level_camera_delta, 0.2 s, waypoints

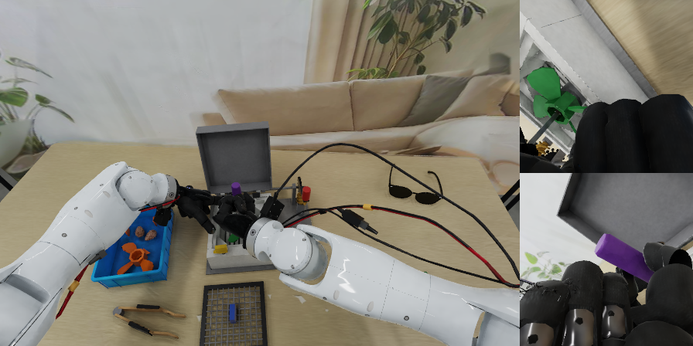R -86 548 420, 5 37 93, 100 5 -8, 18, tips -9 -118 221, -9 -153 193, -1 -115 125, 6 -114 112, 16 -123 108. L -161 645 407, 54 62 -57, 30 49 82, 78, tips -42 96 208, -20 194 203, 0 121 121, 2 119 99, 18 123 95. Camera 721, -4 74 68, 100 5 0

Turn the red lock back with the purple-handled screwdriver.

R495500497499518500482i500500500r500500500 L497501497500500500503t500500500i500500500m500500500
